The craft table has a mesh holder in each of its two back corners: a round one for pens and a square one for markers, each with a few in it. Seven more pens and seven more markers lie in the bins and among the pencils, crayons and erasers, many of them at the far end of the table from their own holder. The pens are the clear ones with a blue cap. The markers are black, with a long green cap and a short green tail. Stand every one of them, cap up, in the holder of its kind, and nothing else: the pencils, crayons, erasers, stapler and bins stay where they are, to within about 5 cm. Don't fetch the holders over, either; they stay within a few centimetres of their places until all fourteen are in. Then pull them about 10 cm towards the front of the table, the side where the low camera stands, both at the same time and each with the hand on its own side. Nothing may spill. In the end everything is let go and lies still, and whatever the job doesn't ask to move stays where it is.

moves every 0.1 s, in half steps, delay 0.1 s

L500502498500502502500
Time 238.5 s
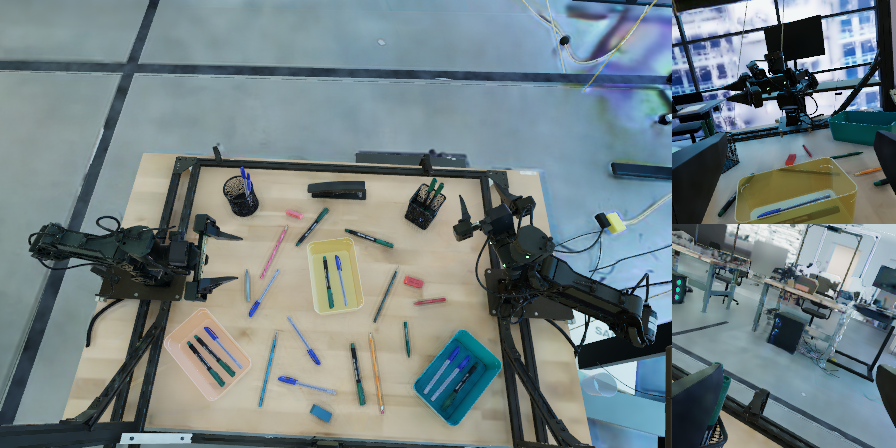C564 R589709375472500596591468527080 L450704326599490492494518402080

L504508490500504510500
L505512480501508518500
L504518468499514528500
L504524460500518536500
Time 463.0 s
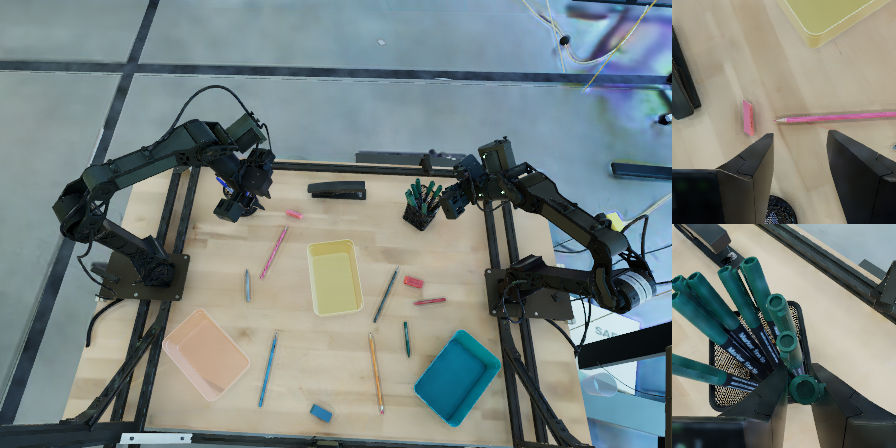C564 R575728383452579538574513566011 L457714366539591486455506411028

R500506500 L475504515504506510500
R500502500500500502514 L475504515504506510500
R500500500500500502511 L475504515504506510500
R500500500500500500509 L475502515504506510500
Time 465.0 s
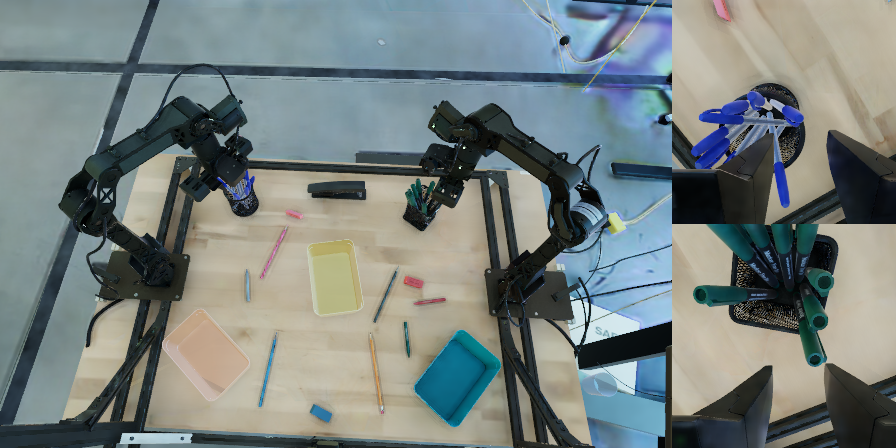C564 R576719380501600497539502592026 L433717380507600493438499421028

R500500500500436500500 L486500509502504506500
R500500500500438500500 L486502509502504506500
R500502500500448500500 L488502507
R500502500500452500500 L490502506502502504500
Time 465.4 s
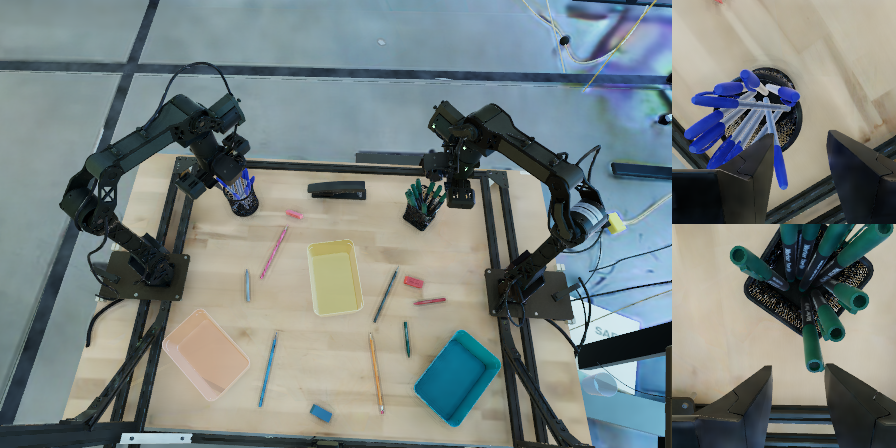C564 R575719380501600497503503600026 L430717381504600494437498422028

R500500500500456498500 L490502504
R500500500500458500500 L490500506502502504500
R502500500500462500500 L490502504
R502502500500466500500 L492500504502502504500
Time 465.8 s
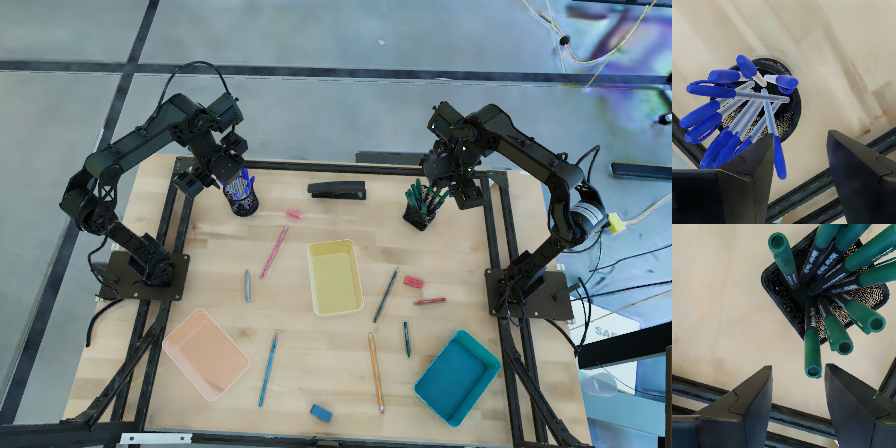C564 R575719380502600497470503595026 L428717382502600495436497423028

R500500500500470500500 L492502504
R500500498498476500500 L494500504
R500500500500476500500 L494500502500502502500
R500500500500474500500 L494500502
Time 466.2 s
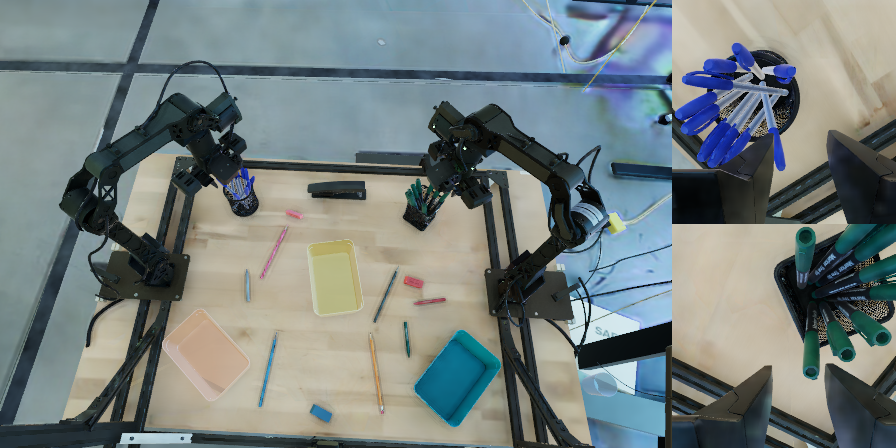C564 R575719380501600497455503589026 L427717383500600496436497424028

R500500500500472500500 L494500504500502502500
R500500500500470500500 L494502504502502504500
R500500500500470500500 L494502504
R500500500500472500500 L494500504
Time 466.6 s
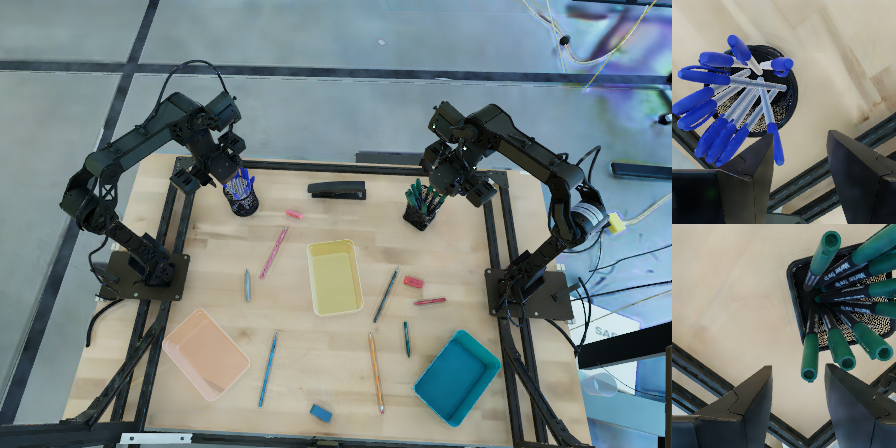C564 R575719380501600497438503579026 L426717384498600496435496424028

R500500500500472500500 L494500504500502502500
R500500500500470500500 L494500504
R500500500500480500500 L496500502
R500500500500494500500
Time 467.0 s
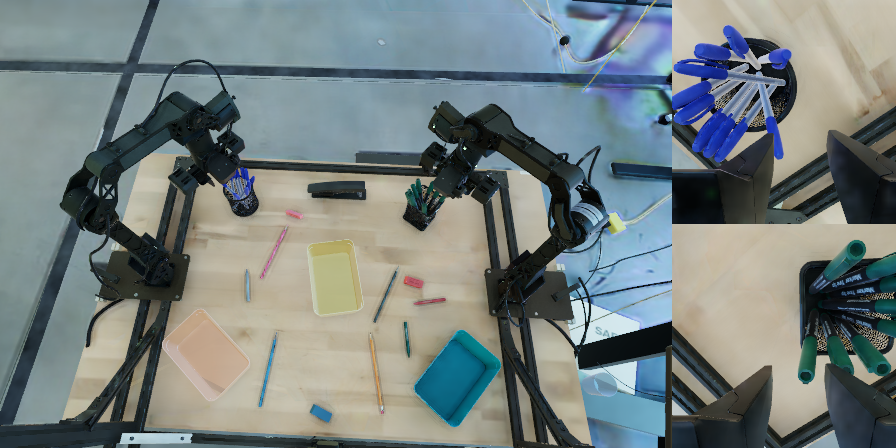C564 R574719380501600497424503565026 L425717384498600496434496425028

hold
hold
hold
R494508494 L504510496500508502500
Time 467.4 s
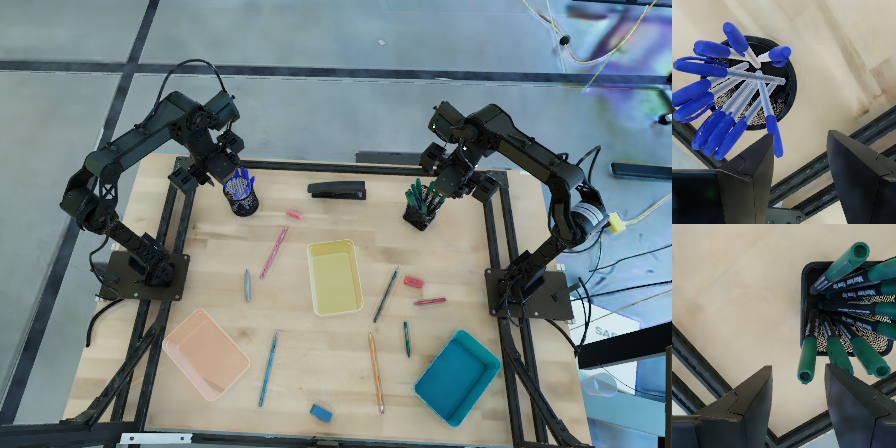C564 R574719380501600497423503564026 L425717384498600496434496425028

R485514489 L508518494500514502500
R483518487 L512524491500516500500
R483520487 L512524493500514500500
R485522489 L508526494500510500500
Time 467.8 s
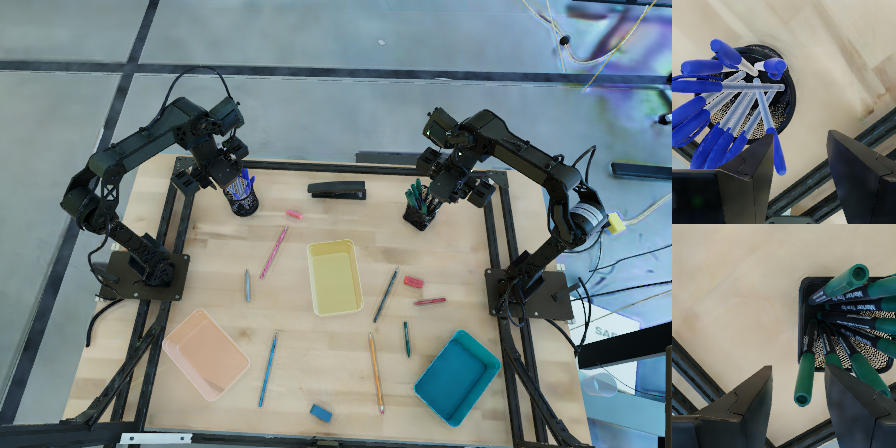C564 R571722378502600497423503564026 L426721383496600497427495432028

R485522489 L506524496502508500500
R490524492 L502526498
R494528496 L500526500
R500530498 L500528500
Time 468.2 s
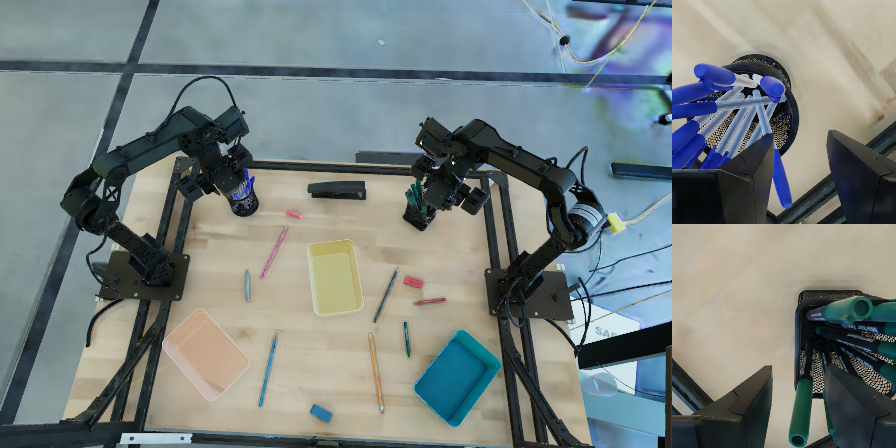C564 R569727376502600497423503564026 L427727382496600497425495434028

R500530500 L500526500
R500518500 L500516500
R500516500 L500514500
R502520500 L500516500
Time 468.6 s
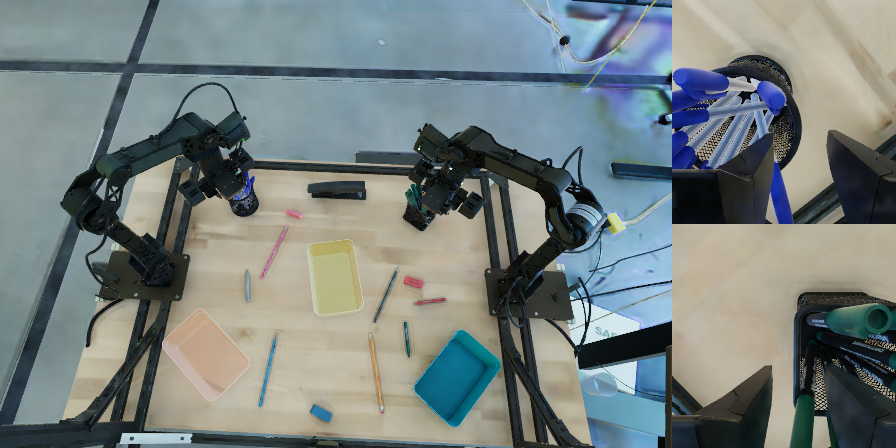C564 R569731376502600497423503564026 L427730382496600497425495434028

R500518500 L500518500
R500516500 L500516500
R500516500 L500514500
R500518500 L500514500
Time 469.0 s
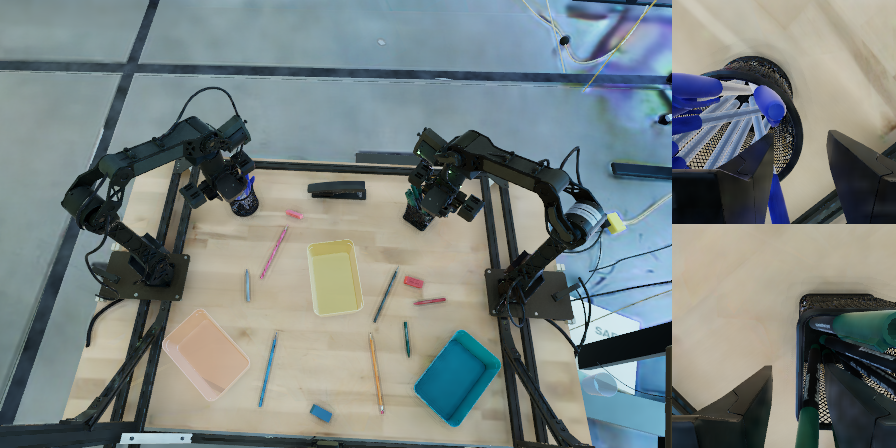C564 R570734376502600497423503564026 L427733382496600497425495434028

R500514500 L500514500
R500512500 L500512500
R500512500 L502510500
R502512500 L502510500
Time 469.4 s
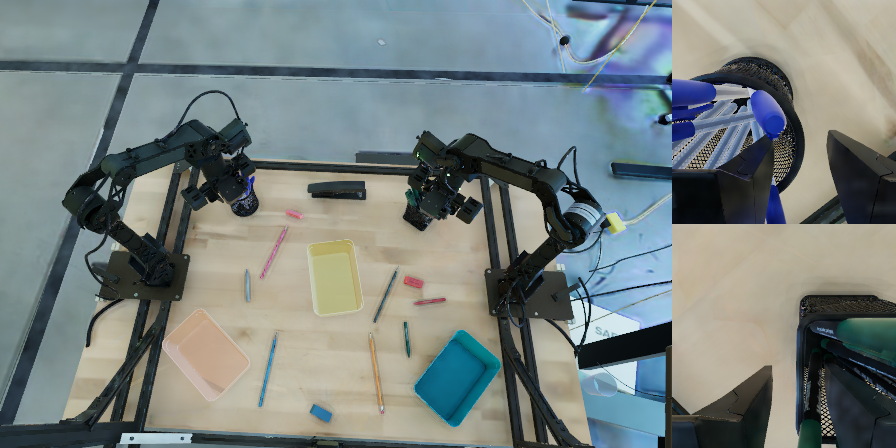C564 R570736376502600497423503564026 L427736382496600497425495434028

R500510500 L500510498
R500510500 L500508500
R500510500 L500506500
R500506500 L500504500
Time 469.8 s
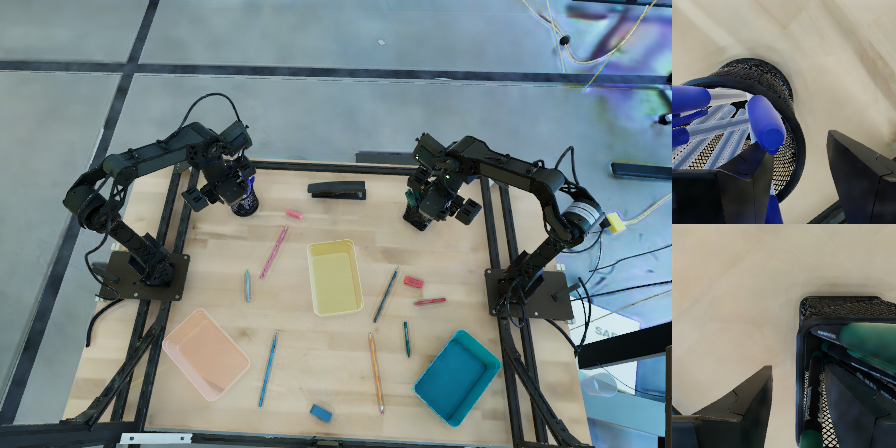C564 R570738376502600497423503564026 L427737382496600497425495434028

R500506500 L500506500
R500508500 L500506500
R502508500 L500508500
R500508500 L500508500
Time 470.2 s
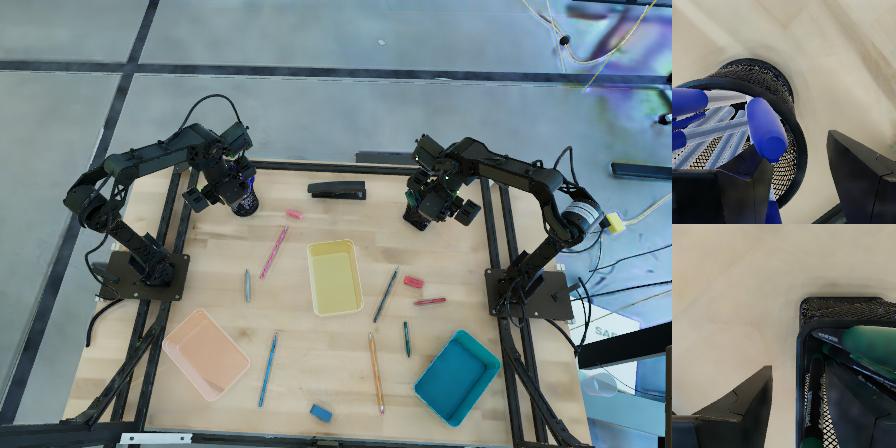C564 R570740375502600497423503564026 L427739382496600497425496434028

R500508500 L500508500
R500510500 L500506500
R502508500 L500506500
R500508500 L500506500
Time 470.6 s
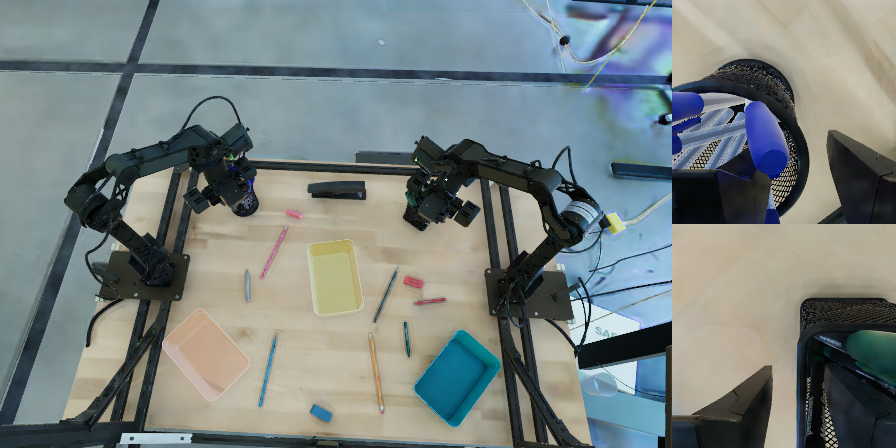C564 R570741375502600497423503564026 L427740382496600497425496434028

R500506500 L500504500
R500502500500500500474 L500502500500500500473
R502500500500500500474 L500502500500500498473
R500500500500500500485 L500502498500500500485
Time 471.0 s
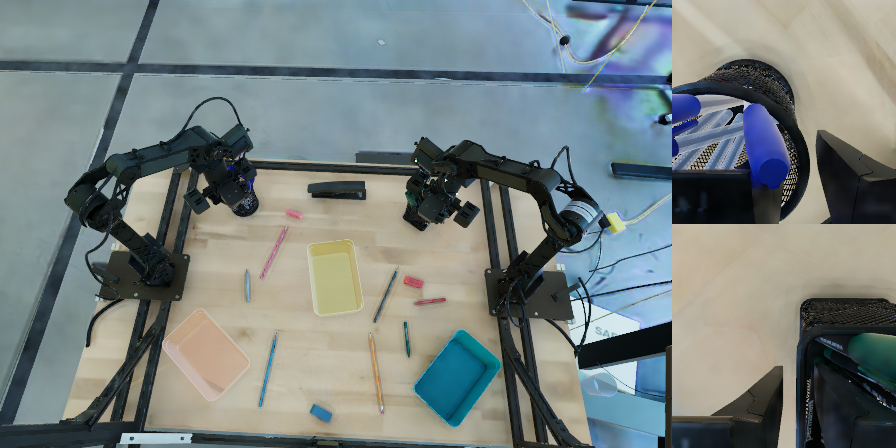C564 R570742376501600498423503564003 L427741382496600498425496434005

L500500498
hold
hold
hold
